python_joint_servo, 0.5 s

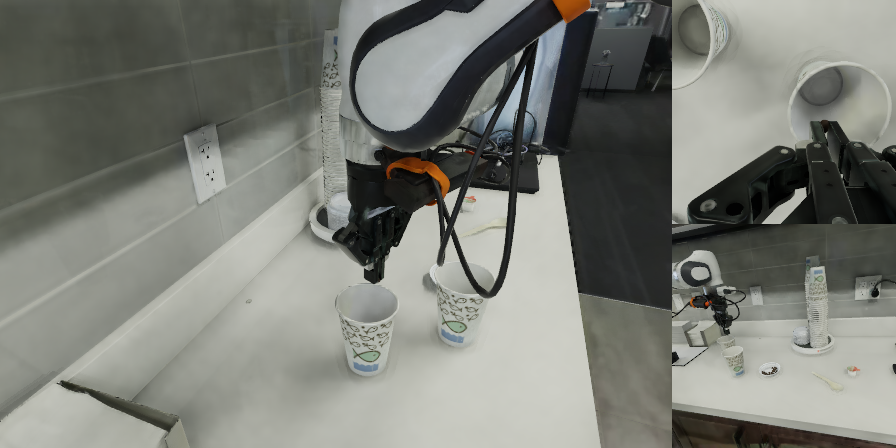R joints 67 17 -48 -120 16 132 9, 539 208 155, 1 -1 -100, -5 100 -1, 6. Camera 222 535 475, 68 -56 -47, -65 -76 -4
arm.servo_j([1.172, 0.296, -0.833, -2.092, 0.275, 2.301, 0.157])
arm.gripper.move(0.006)

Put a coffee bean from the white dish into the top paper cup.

arm.servo_j([1.142, 0.401, -0.775, -2.076, 0.384, 2.349, 0.126])
arm.gripper.move(0.000)
